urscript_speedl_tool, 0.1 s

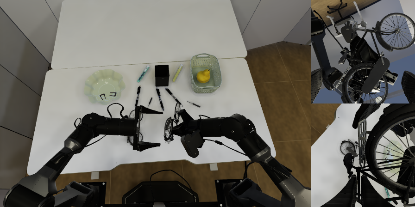R 61 664 198, -69 71 15, -47 -60 65, 3. L 2 631 195, 99 13 -1, 7 -44 89, 99. Camera 960, -1 91 42, 100 1 0

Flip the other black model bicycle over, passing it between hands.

speedl(in_tool([0.000, 0.000, 0.000, 0.00, 0.00, 0.00]), a=5) # right
rq_move(255) # right
speedl(in_tool([0.001, 0.004, 0.044, -0.03, 0.02, 0.01]), a=5) # left
rq_move(0) # left
